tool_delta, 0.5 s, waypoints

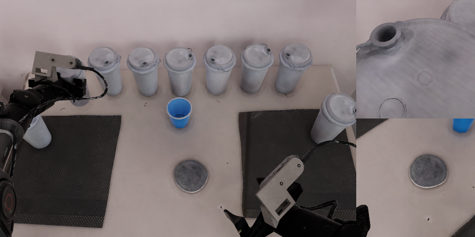R 115 645 200, -52 65 56, 74 0 68, 93. L -314 709 549, 15 63 76, 98 2 -21, 74. Camera 848, -3 86 52, 100 3 0

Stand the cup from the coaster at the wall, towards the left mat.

R500500500500500500501 L508467544504500491495
